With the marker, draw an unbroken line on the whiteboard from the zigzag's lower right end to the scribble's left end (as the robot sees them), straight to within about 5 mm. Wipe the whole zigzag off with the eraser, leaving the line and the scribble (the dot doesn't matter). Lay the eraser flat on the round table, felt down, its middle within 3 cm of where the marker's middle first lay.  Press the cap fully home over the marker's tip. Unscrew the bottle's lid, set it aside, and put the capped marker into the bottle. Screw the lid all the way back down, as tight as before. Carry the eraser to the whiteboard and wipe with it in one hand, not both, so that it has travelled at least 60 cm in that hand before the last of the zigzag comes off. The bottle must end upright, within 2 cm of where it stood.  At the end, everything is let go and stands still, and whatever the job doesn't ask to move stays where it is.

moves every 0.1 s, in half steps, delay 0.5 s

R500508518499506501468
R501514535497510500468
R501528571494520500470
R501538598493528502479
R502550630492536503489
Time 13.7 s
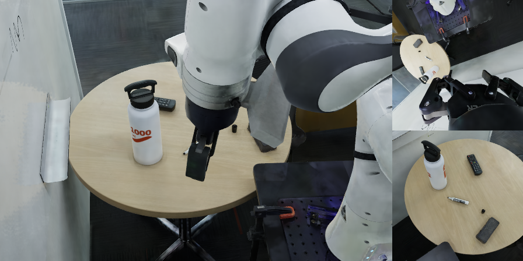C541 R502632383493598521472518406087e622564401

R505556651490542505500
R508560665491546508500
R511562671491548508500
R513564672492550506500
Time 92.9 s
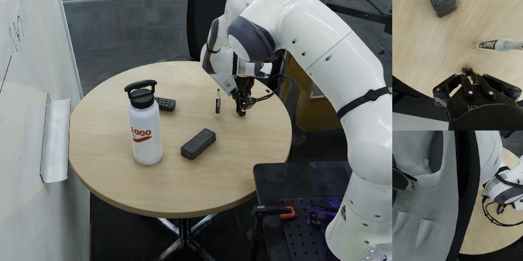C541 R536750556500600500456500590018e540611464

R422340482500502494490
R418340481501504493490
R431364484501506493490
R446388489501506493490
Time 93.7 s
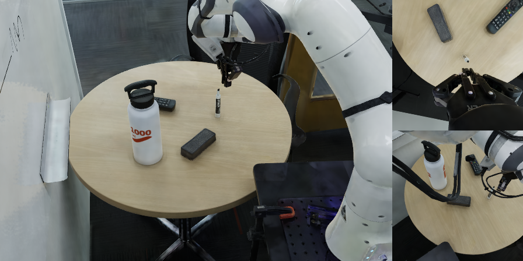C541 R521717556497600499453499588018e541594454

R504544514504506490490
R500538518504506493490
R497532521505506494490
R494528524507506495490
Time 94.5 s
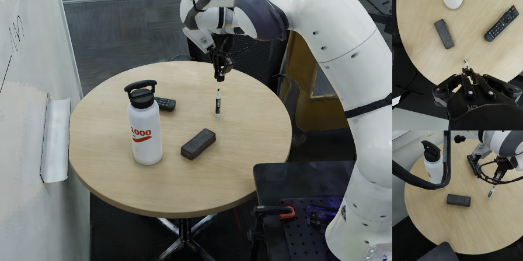C541 R516712551498600497454502589018e541590450

R494532524505504497490
R494532524505504497490
R495526527507504498490
R493520529507504498490
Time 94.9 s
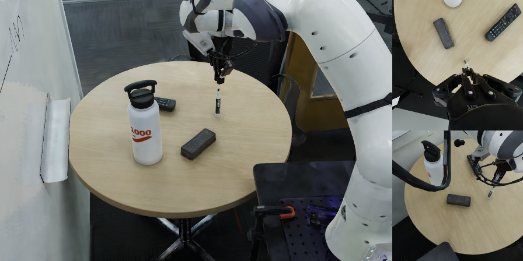C541 R516714552499600497454502589018e541591451

R492516527507504498490
R492514527507504498490
R492514527508504497490
R492514527507504495490
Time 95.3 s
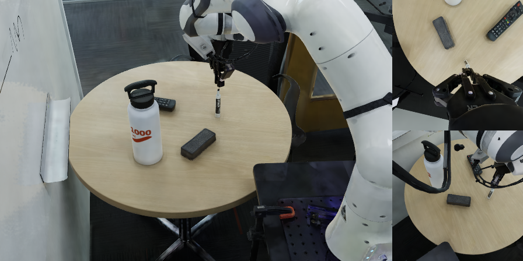C541 R516716551499600497454502589018e540592451

R493514523505504497490
R494512519
R497506513
R499502507
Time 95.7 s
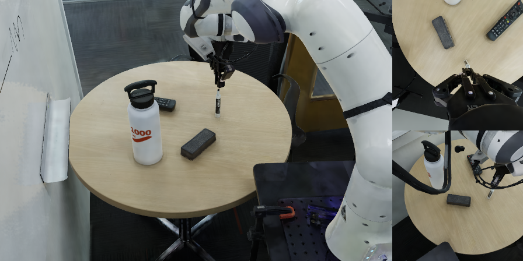C541 R516717552499600497454502589018e540593452

hold
R501496499
R501496496
R501496496
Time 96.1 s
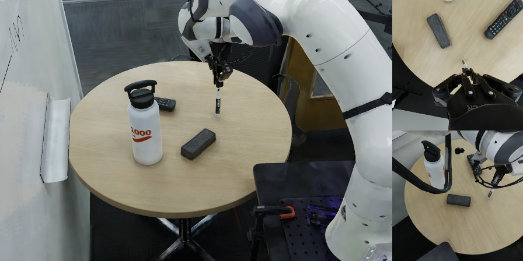C541 R515719554500600500455500590018e539595453

R501496496
R501496496
R501496496
R501496496
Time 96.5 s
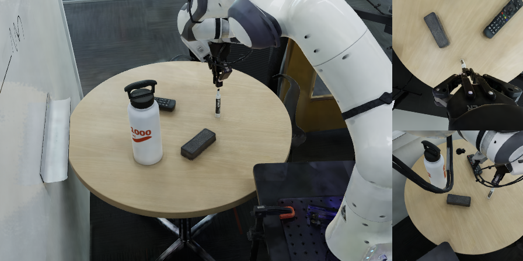C541 R515719555500600500456500590018e539596453

R501496496
R501496496
R501496496
R501496496
R501496496
R502498494
R502498494
R502500494
R502500494
R502500494
R502500494
R501500496
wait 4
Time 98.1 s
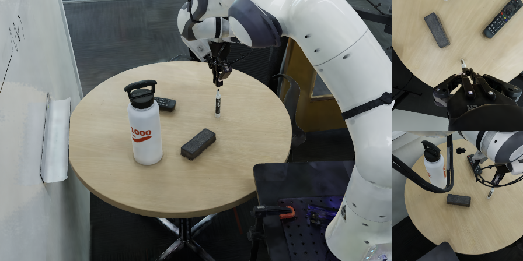C541 R515719555500600500456500590018e539596453

hold
R500502500
R500506497
R500506497
R500504500
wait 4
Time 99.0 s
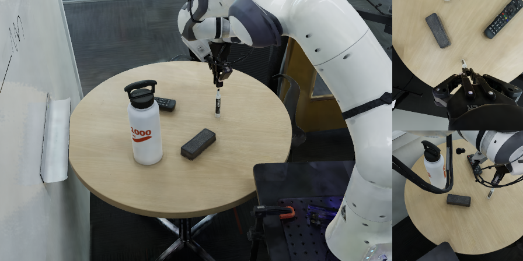C541 R516719554500600499456500590018e539595453

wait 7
R500506503
R500512503
R500518500
R500522500
R499526501
R500528503
R500530506
R500532506
R499532507
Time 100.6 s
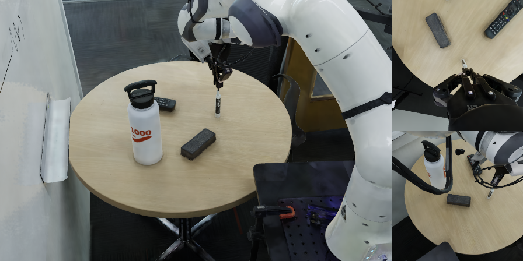C541 R516719554500600500456500590018e539595453

R499532507
R498532509
R498532509
R498532509
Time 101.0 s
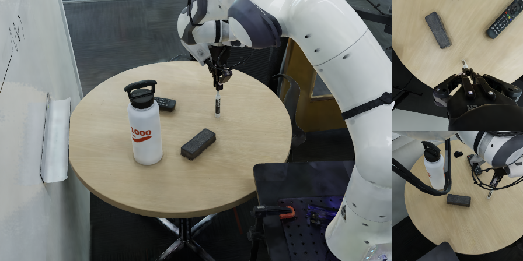C541 R516722553500600500456500590018e538596453

R496532510
R496532510
R495532512
R495532512
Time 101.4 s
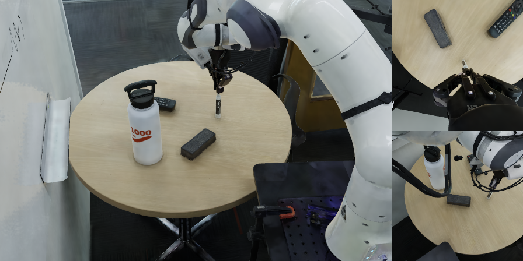C541 R516724553501600500456501590018e538597454

R495538512
R495542512
R496542510
R496548510
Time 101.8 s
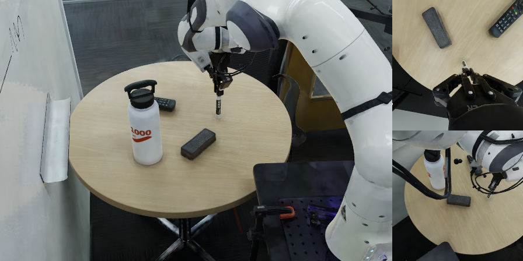C541 R516726553501600500456500590018e538598454

R496552510
R496558510
R496564510
R500500500500500500490
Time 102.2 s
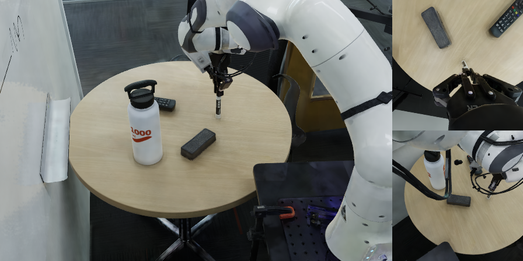C541 R516727553501600500456500590018e538599455

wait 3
R500500500500500500534
R500500500500500500534
R500500500500500500534
R500500500500500500526
R500502500500500500517
R501502499500500500509
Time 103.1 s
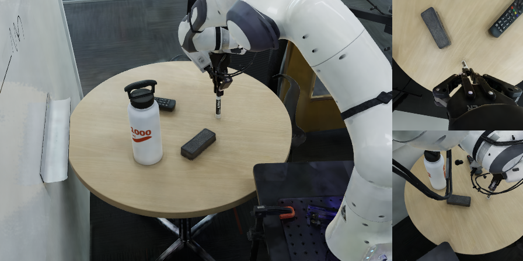C541 R516727553500600500457500590018e538599455

hold
hold
hold
hold
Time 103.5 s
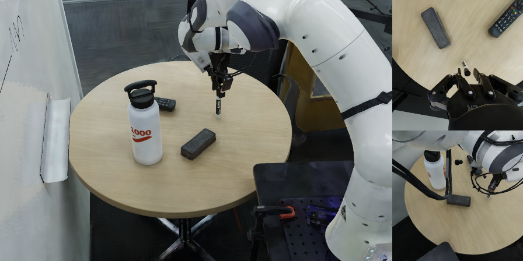C541 R516727553500600500456500590051e538599455

hold
hold
hold
hold
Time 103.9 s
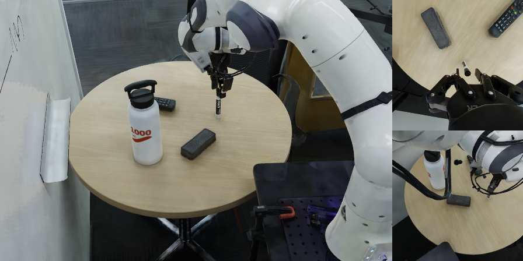C541 R516727553500600500457500590052e538598454

hold
R499480501
R499460501
R488428492
R476400479
R450374450496504502500
R429360426494506500500
R415352406494508500500
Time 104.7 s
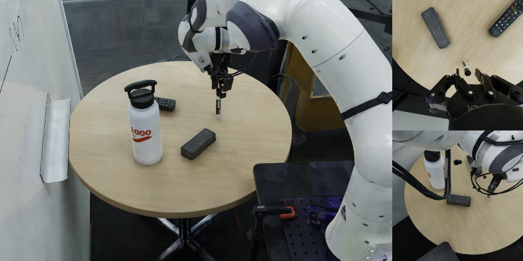C541 R516726554501600501456499590052e538597453

R409352398496508499500
R410356393496510499500
R413362393496510499500
R409376392497510497500
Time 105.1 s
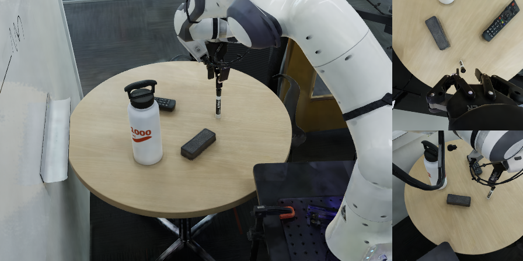C541 R510712552500600502455498589052e538592448

R404388391497510497500
R396406388497510497500
R389420387498510496500
R392434399500510494500
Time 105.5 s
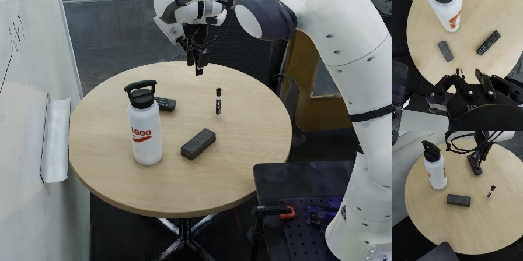C541 R493691538499600501457498590052e541581437

R394444408500510494500
R417458431501510496500
R436468451501508496500
R468494479502508494500
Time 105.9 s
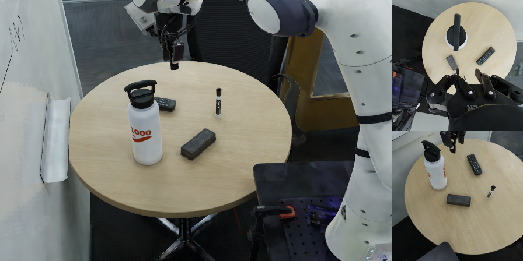C541 R475678521498600499458500591052e543576428

R487514497502508494500
R498522509502508494500
R499522513502506494500
R498514511504506496500
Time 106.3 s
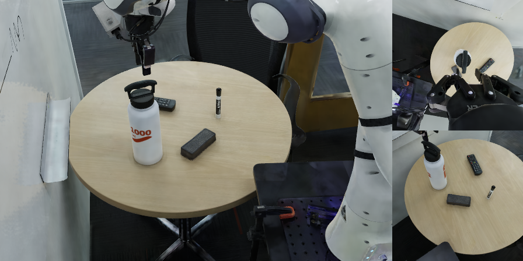C541 R461672508498600499459500591052e542575423

R495504512503506497500
R494498513503506500500
R494496513503506500500
R494496513503506500500
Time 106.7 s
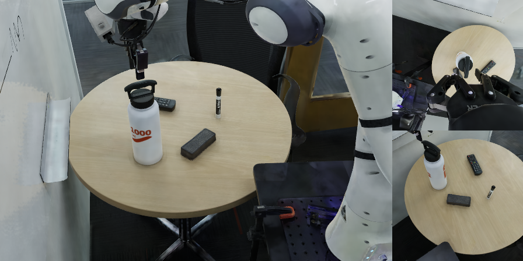C541 R459674505499600498460501592052e540576423

R492496512503506500500
R492494512503506500500
R495494509
R496496507
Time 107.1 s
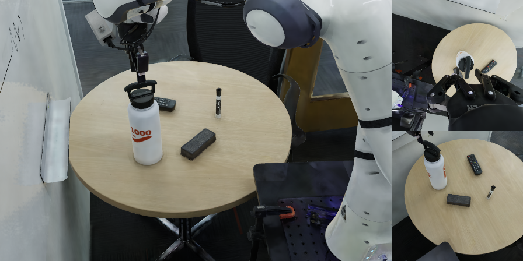C541 R459676505500600498460502592052e540576423

R499498504
hold
hold
hold
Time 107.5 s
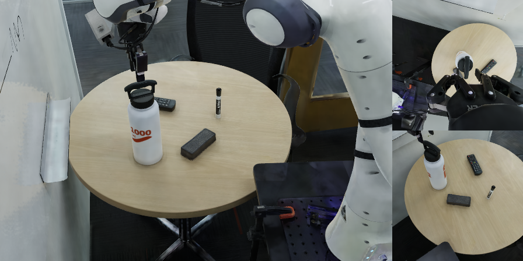C541 R458675506500600499462501593052e540577423

hold
R506520502
R510536504
R510552504
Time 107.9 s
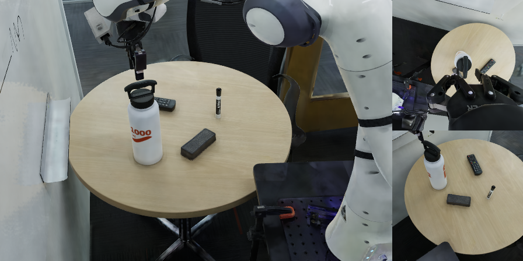C541 R458675506500600500463500593052e540577424

R509564502500498500500
R507560498
R504548496
R502534494
R502524491498496506500
R502516491496496507500
